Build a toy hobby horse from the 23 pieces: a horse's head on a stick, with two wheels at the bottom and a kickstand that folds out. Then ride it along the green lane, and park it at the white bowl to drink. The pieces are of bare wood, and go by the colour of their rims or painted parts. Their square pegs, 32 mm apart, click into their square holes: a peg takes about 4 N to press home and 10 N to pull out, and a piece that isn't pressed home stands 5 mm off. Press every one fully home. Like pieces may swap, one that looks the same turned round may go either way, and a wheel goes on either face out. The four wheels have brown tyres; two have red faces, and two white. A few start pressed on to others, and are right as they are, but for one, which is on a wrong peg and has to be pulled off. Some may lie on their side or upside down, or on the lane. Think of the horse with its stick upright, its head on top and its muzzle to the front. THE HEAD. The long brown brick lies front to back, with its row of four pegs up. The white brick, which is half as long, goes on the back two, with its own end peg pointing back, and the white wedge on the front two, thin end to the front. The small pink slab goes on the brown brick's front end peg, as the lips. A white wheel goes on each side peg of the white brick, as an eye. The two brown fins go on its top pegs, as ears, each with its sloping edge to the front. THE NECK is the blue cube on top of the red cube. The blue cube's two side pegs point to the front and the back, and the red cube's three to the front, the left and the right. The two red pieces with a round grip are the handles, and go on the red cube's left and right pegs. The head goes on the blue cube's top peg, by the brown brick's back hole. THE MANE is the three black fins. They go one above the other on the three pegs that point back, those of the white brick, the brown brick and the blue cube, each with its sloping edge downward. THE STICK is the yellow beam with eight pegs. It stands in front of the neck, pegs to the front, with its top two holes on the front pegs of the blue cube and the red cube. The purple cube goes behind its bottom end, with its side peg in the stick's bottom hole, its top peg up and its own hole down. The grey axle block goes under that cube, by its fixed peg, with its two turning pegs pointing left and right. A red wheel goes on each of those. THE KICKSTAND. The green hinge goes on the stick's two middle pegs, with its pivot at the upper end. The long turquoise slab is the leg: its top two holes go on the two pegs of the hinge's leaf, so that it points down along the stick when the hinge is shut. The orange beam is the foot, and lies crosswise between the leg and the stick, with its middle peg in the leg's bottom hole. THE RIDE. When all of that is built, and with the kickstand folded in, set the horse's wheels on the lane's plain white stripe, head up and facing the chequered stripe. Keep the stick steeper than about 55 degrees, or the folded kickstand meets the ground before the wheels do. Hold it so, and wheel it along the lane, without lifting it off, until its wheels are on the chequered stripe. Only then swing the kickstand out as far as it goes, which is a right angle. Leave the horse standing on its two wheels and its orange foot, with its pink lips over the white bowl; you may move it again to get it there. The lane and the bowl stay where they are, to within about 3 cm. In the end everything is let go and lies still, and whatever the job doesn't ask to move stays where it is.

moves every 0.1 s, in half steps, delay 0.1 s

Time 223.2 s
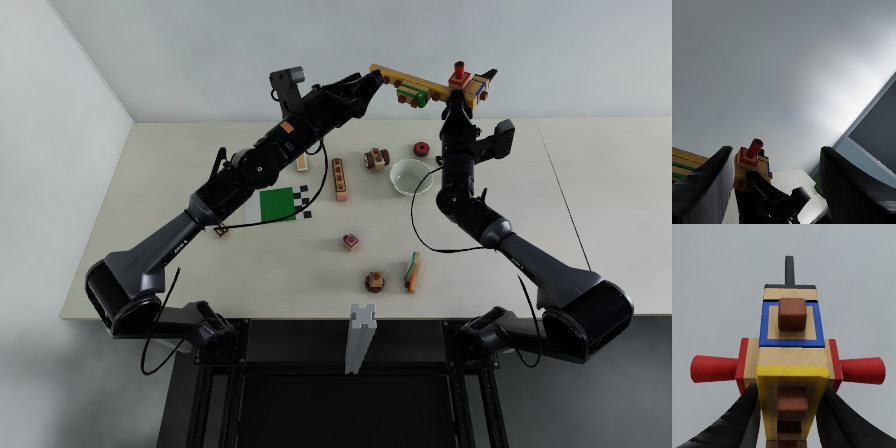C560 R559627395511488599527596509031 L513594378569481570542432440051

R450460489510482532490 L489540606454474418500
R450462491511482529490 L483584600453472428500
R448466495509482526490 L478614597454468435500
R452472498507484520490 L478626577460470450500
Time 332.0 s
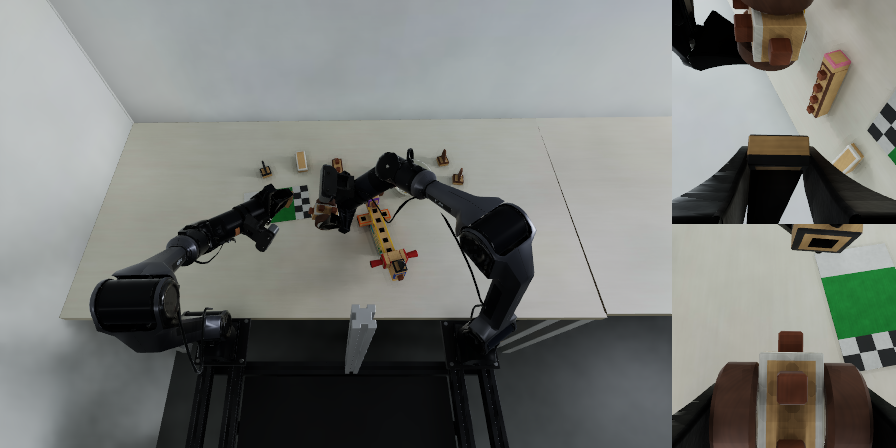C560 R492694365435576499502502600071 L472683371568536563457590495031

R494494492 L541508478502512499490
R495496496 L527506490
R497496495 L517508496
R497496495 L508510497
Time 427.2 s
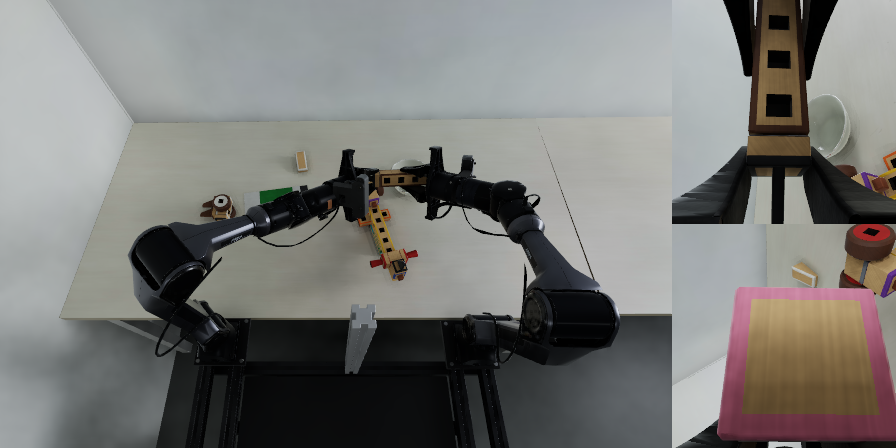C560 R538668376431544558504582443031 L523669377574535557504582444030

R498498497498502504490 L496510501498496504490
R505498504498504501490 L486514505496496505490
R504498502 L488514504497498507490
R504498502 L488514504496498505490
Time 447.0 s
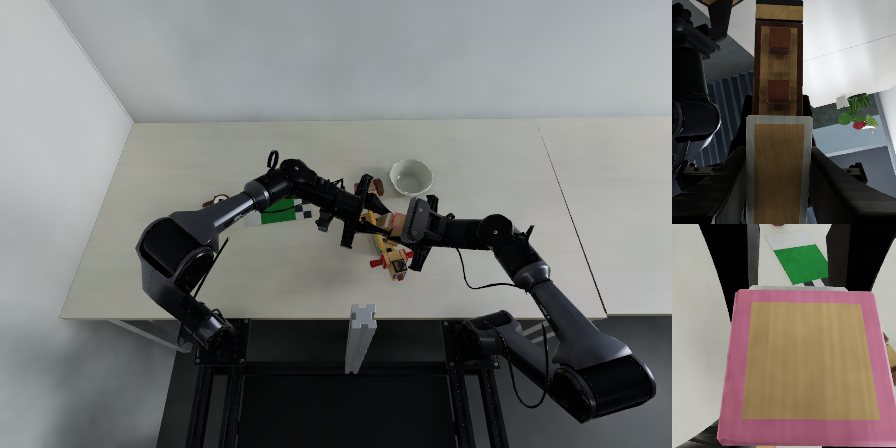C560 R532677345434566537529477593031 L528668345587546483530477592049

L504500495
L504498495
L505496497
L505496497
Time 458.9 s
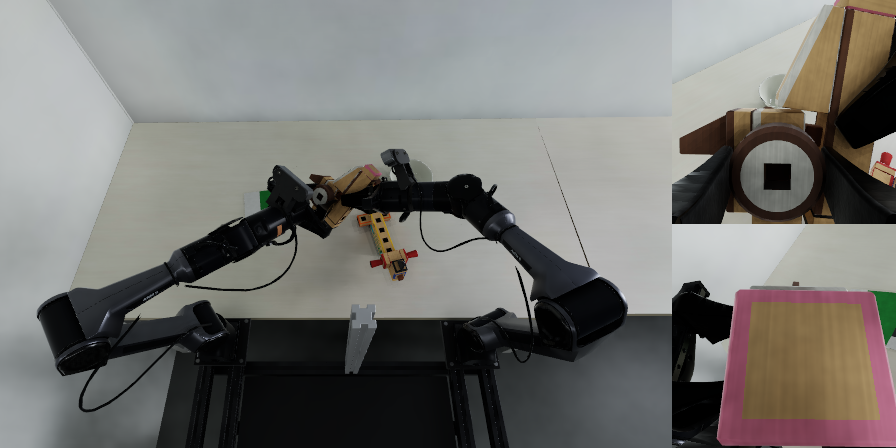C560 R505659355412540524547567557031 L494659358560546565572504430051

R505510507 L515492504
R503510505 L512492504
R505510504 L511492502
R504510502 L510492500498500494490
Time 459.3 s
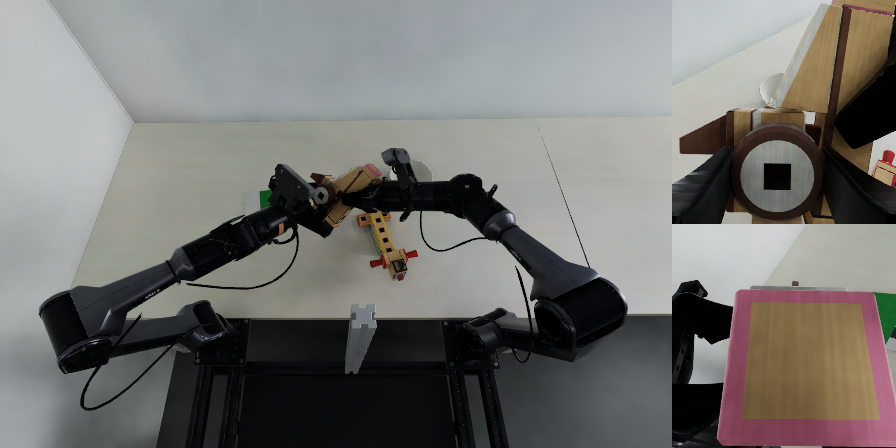C560 R505659356412540525547567557031 L494659358560546565571506430051

R504510502 L510494500498500494490
R504510502 L510494500498500494490
R503508500 L510494500498500494490
R502508499 L509492499498500494490
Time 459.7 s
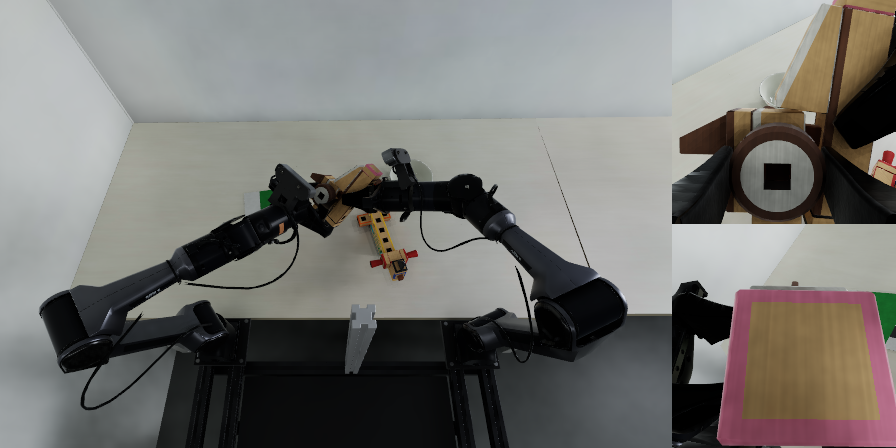C560 R506660356412541525547568557031 L494659358560547565571505430051

R499506498 L507492500498500494490
R499504498 L507492500
L506490498
L504490499
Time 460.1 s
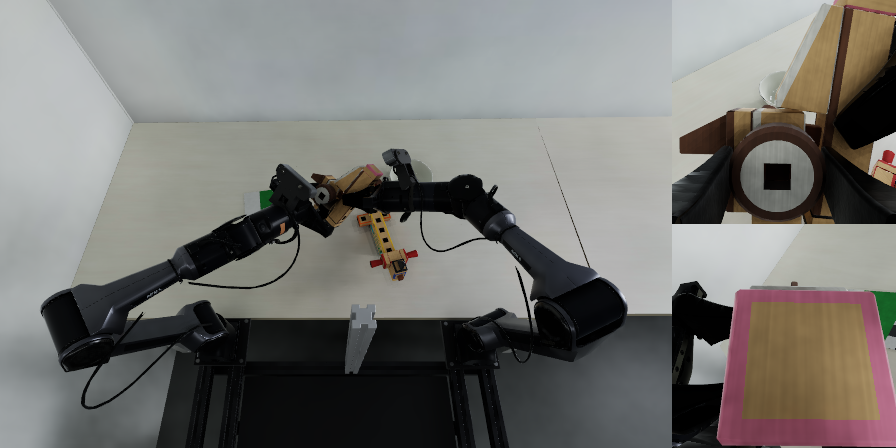C560 R506660356412541525547568556031 L495659358560547565571505430051

L504490499
R500500503 L506492498502500499490
R499498506500502500490 L508494497
R499498506 L510498493505502504490
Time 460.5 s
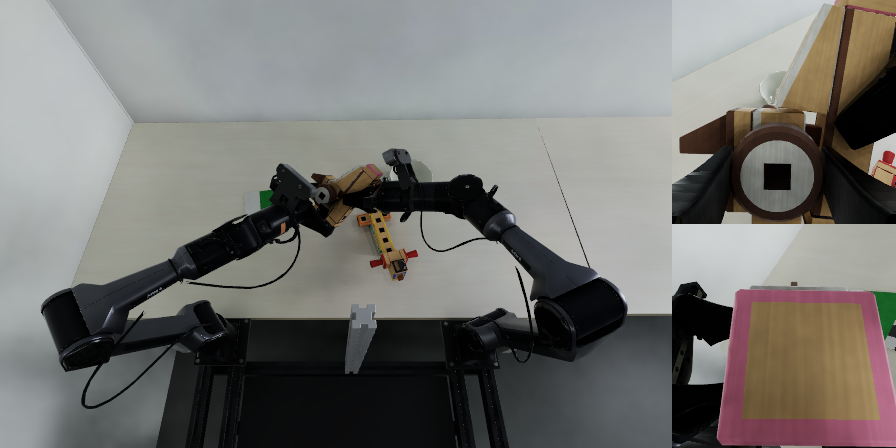C560 R506660356412541525547568556031 L495659359559547565572506431051

R499496506 L510502490509504506490
R499494506501502502490 L512504486510508507490
R499494506 L514504482513510511490
R500488517502506503490 L533504464513520508490
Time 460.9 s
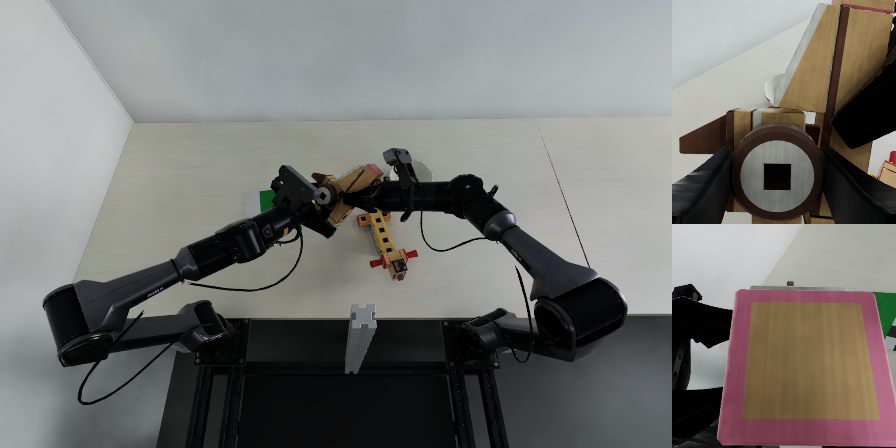C560 R506660356412541525548568556031 L495659358558546567572510431051

R502480530503512505490 L552504449510526503490
R503476535505514507490 L557500445507530500490
R503474539505516507490 L561496444506534498490
R505474541505516507490 L563498443502530499490
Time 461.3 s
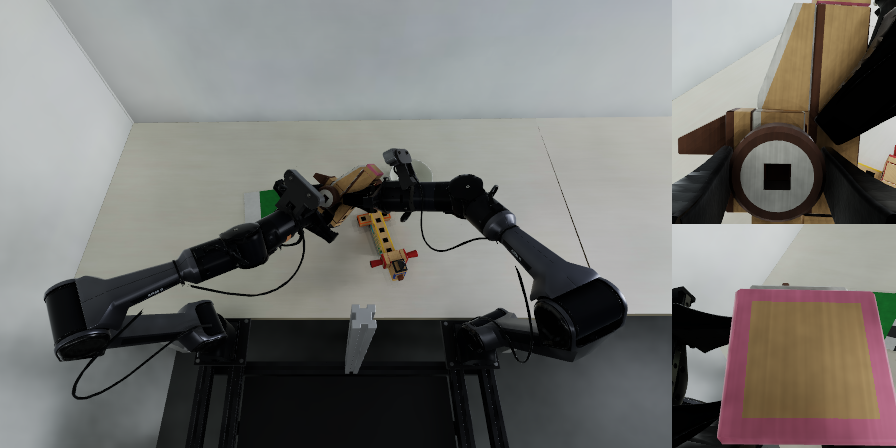C560 R506660356412541525547568556031 L497659357558546568569517430051

R504472544505518507490 L564498442497524500490
R504472544505518507490 L560498443496524488490
R504472544505518507490 L555500443497528478490
R504472544505518507490 L553496447500536476490
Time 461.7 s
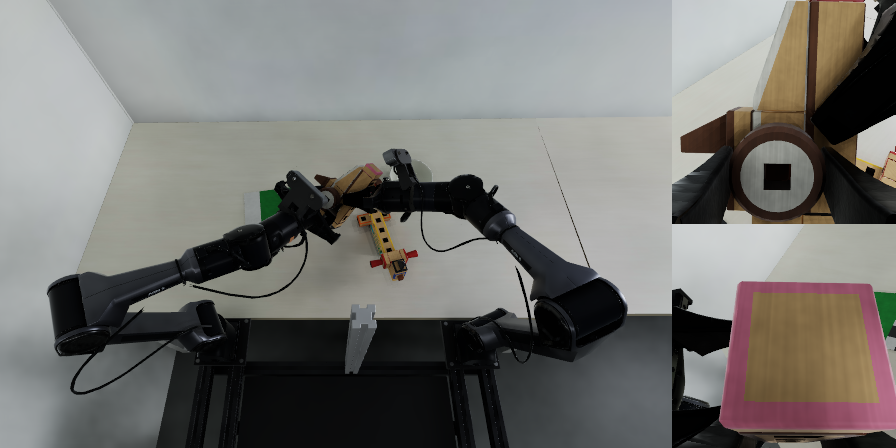C560 R506660356412541525548567557031 L497659356555546569571516432051

R503472542505518507490 L550492450504542478490
R500480524502510506490 L536494465505528494490
R495488506501504504490 L521498478506512508490
R495494496500498503490 L501500494505502511490
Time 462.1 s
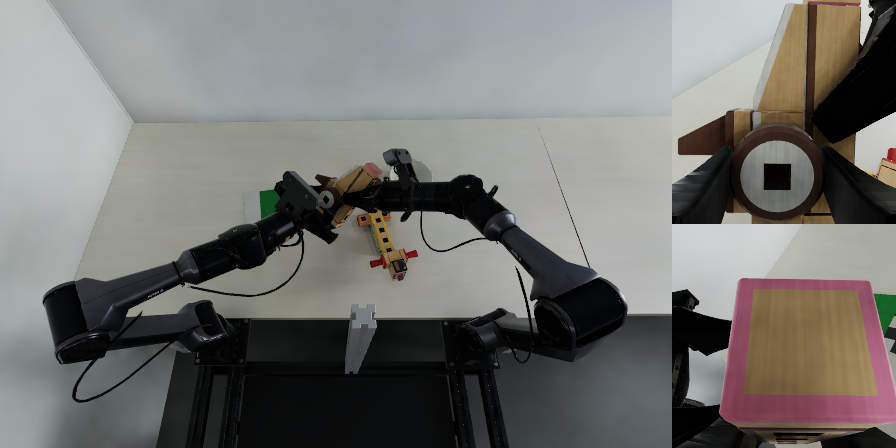C560 R506660356412541526548567557031 L497660357559545567570514430051

R494498487498496501490 L480498514505496511490
R496498491 L484498512506500508490
R497498492 L487500509506500508490
R498500494 L487502506506500508490
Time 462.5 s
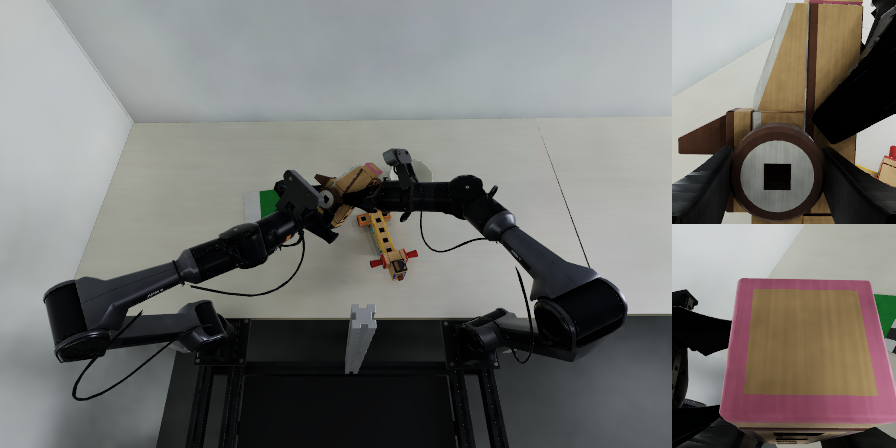C560 R506660356412540526548567557031 L497659357559545567570514430051

R498500494 L487502506506500508490
R497500492 L487502506506500508490
R498500494 L487502506506500508490
R498500494 L487502506506500508490
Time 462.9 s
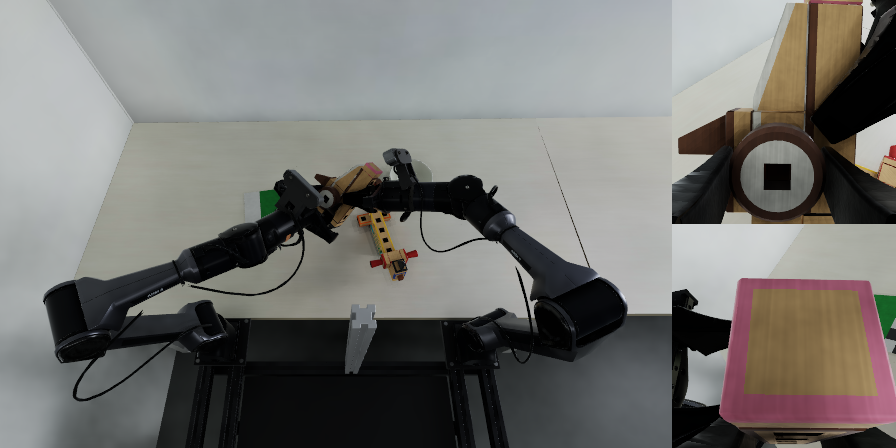C560 R506660356412540526548567556031 L497659357559545567569514429051

R498500494 L489502505505498507490
R498500494 L491502504503498505490
R498500494 L491502504
R498500494 L491502504
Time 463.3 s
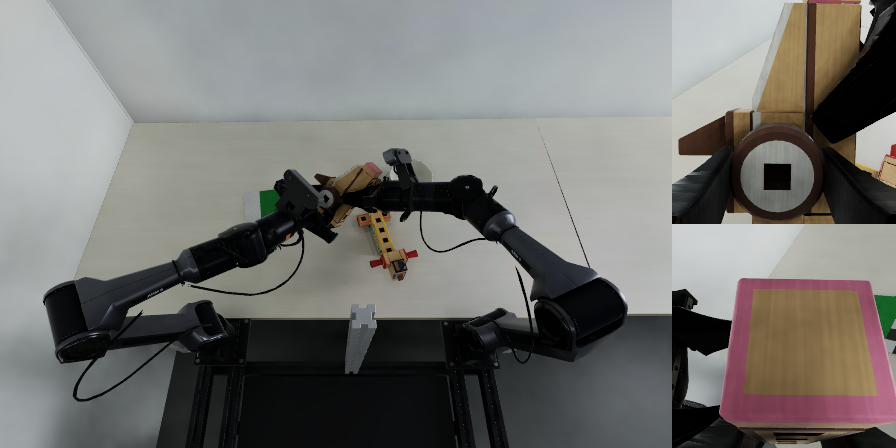C560 R506660357412540526548567556031 L497659357559545567569515429051

R498500494 L492502503
R498502494 L492504503
R499502496 L492504503
R499502496 L494504502
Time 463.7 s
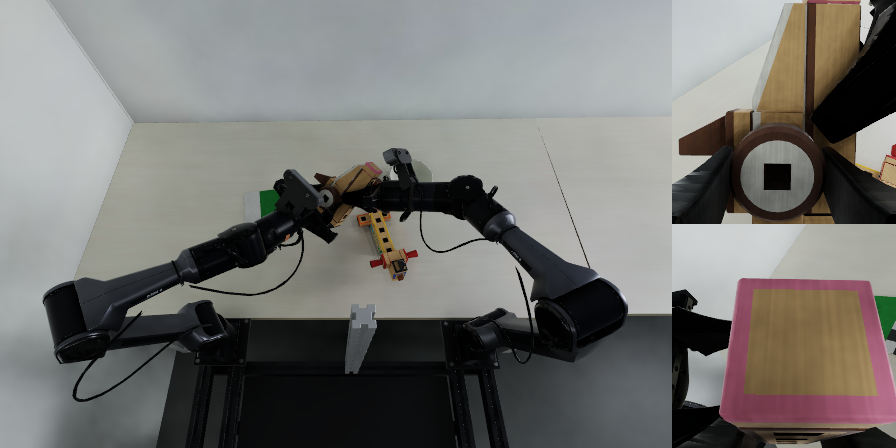C560 R506660356412540527548568556031 L496659357559545567569516429051

R499502496 L494504502
R499502496 L496504501
L497504502
L497504502
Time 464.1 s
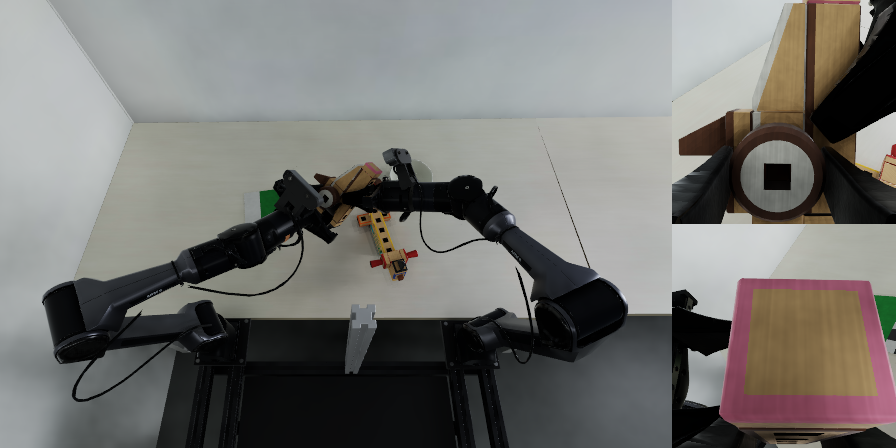C560 R506660356412540526548568556031 L496659357559545567569516429051

L497504502
L497504502500500503521
L497504502500500503521
L497502502500500503516
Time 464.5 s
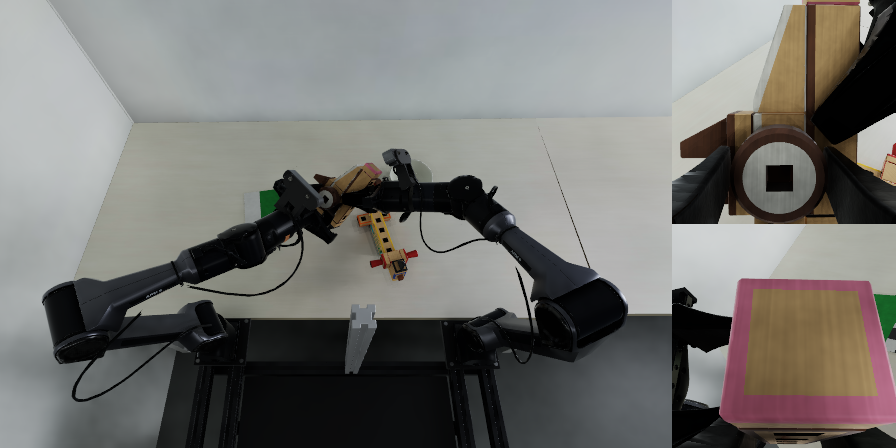C560 R506661355412541524547568557031 L496658357559545568567521429070

R500492507 L500506500495496496500
R500490510 L500506500494496495500
R500492510 L500506500494496495500
R500492507 L500506500
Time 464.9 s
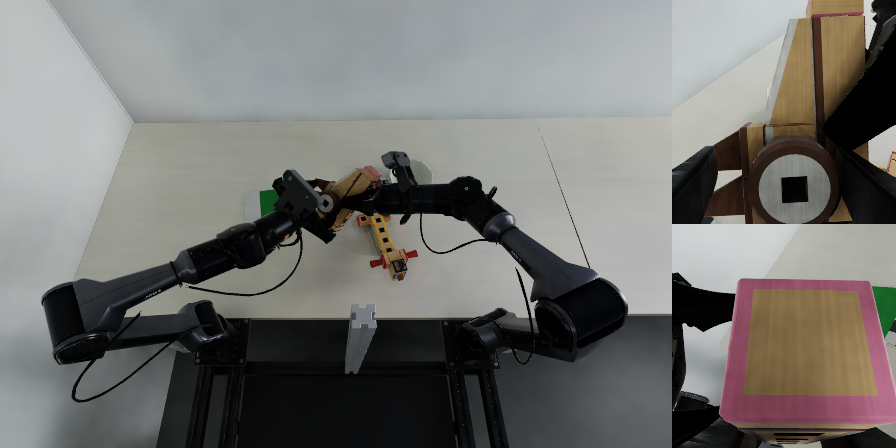C560 R506661355412541524547568556031 L496658357558544568568520429071

R500492510 L497500490
R500492510 L492494479498500497500
R502486513504506502490 L476480463
R504482517505506504490 L462470451500502500500
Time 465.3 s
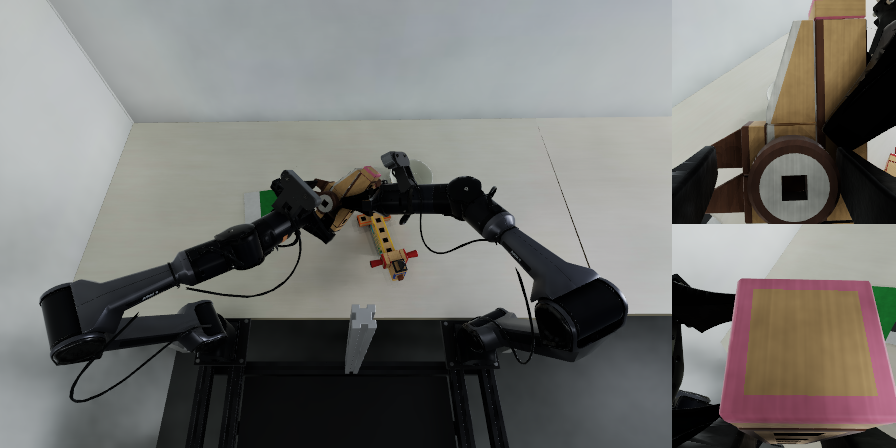C560 R505661354412541524547568557031 L494656355558543569570517430071

R515448524515512507490 L460466457505504504500
R524416530525516511490 L468466469507506507500
R536380533533522516490 L488470476512512506500
R543360536538524519490 L504474478513516508500
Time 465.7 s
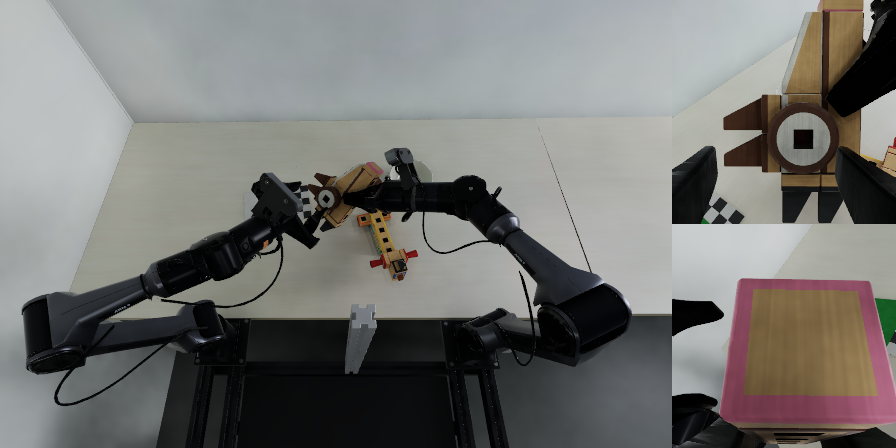C560 R507653356412536530547565561031 L486650351557542571569522431071

R546362534536522519490 L539508472510526510483
R547370528533520518490 L566536465506534513483
R537400518526516513490 L597568463503544510492
R527424508520510508490 L615594462499550508500
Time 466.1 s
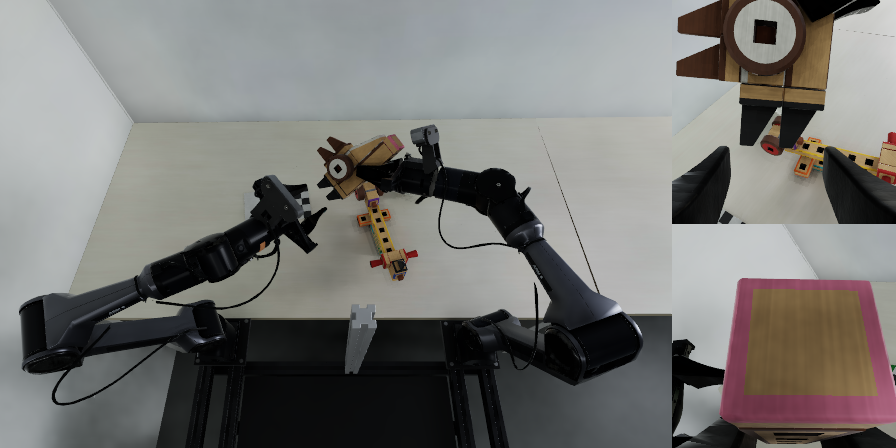C560 R514636360413523543548557567031 L492651348564541565558529424055

R518450502515504504490 L621614463490550503500
R514466500511504502490 L617620464486546498500
R512488504504504499490 L602630467480542492500
R511502509500504497490 L590632471477536489500
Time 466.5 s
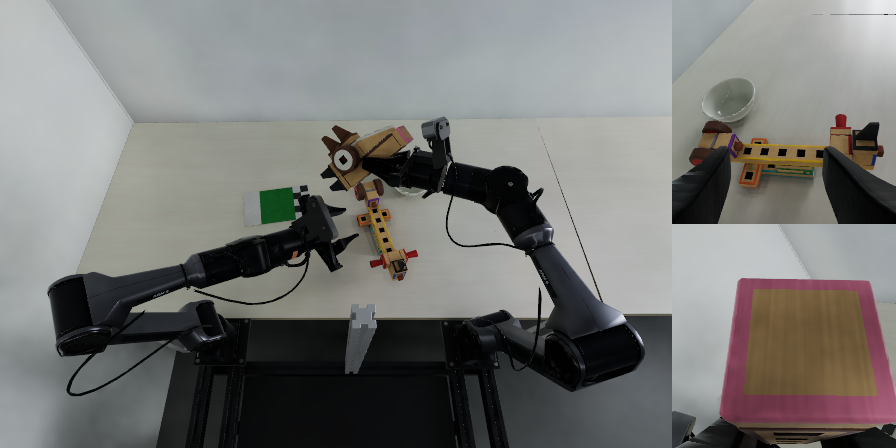C560 R515632359412521543547555569031 L509669344575547547539526412055

R512518516496508498490 L567636474475528489500
R513530522492510499490 L551636479473520490500
R511538526489512498490 L530622484476512490500
R511538529487512499490 L518608487478508493500
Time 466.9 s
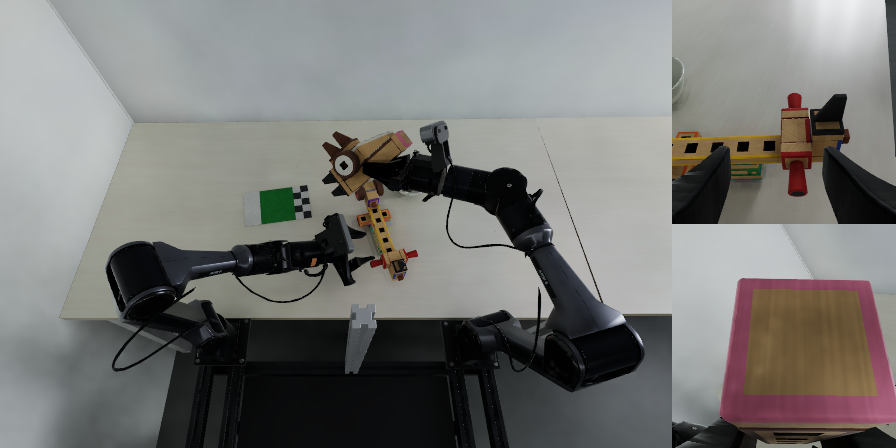C560 R515636359412525542548556568031 L519692341582550529527511404055

R511532529490512500490 L509582489484504494500
R510526527491512501490 L505564489487502495500
R509512523494510502490 L502536489492500496500
R508502519498510504490 L500518490
